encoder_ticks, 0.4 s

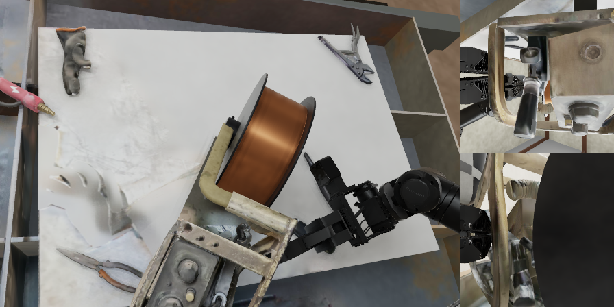R joints -52 -54 83 -90 -105 56 51, 241 -46 184, -34 94 -7, 2 -6 -100, 0. L joints 67 20 -30 -122 71 -11 -34, 121 -3 166, 85 -52 -6, 5 -3 100, 0. Camera 166 195 850, 37 -27 -89, -9 -96 26
1452,1437,2992,1020,854,2684,2628,0,2811,2272,1710,665,2854,1922,1656,0

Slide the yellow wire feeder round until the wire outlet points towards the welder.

1451,1441,2984,1024,849,2670,2628,0,2801,2291,1718,655,2873,1906,1660,0
